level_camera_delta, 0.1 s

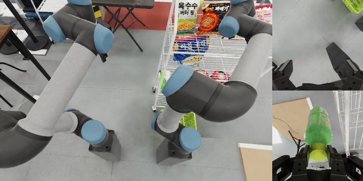R 609 549 582, 61 76 -22, 33 0 94, 29. L -187 561 532, 3 100 1, 69 -1 -73, 85. Camera 701, 0 86 51, 100 0 0

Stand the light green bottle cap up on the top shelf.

R495429515495496483471
